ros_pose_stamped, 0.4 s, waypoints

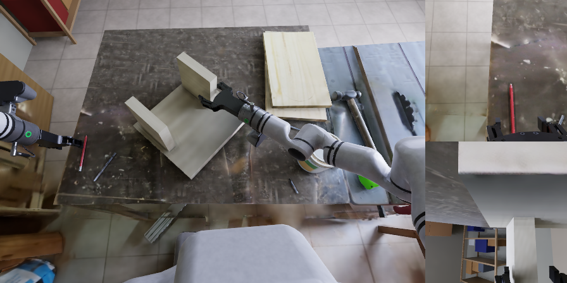R 526 50 117, 65 73 -22, -75 66 -4, 62. L 358 476 78, 18 0 -98, 5 -100 1, 62. Camera 123 39 677, 38 0 -92, 0 -100 0
right_pose: {position: {x: 0.5261, y: 0.0502, z: 0.1167}, orientation: {x: -0.334, y: 0.706, z: 0.245, w: 0.575}}
right_gripper: {position: 0.0617}
left_pose: {position: {x: 0.3579, y: 0.4761, z: 0.0784}, orientation: {x: 0.996, y: 0.028, z: 0.088, w: 0.005}}
left_gripper: {position: 0.0616}

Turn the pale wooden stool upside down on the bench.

right_pose: {position: {x: 0.5002, y: 0.0149, z: 0.1836}, orientation: {x: -0.329, y: 0.708, z: 0.244, w: 0.575}}
right_gripper: {position: 0.0620}
left_pose: {position: {x: 0.3579, y: 0.4762, z: 0.0784}, orientation: {x: 0.996, y: 0.028, z: 0.088, w: 0.005}}
left_gripper: {position: 0.0618}
